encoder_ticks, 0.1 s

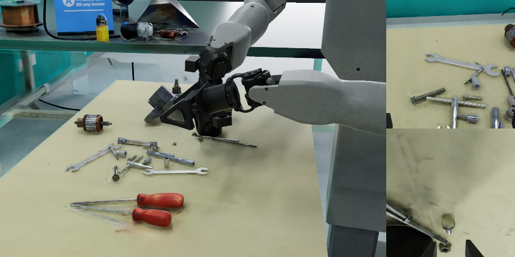R joints -53 -22 94 98 50 -41 89, 429 42 47, 18 -21 -96, 75 66 0, 22. L joints -30 4 2 -126 5 26 1, 450 239 167, 94 -3 -35, -2 -100 2, 89. Camera 134 1175 536, 25 -89 -39, -96 -27 0
1448,1795,3113,3159,2612,1579,3057,22,1706,2094,2072,616,2107,2346,2062,89

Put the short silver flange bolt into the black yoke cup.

1447,1796,3115,3157,2613,1580,3061,23,1706,2094,2072,616,2107,2346,2062,89
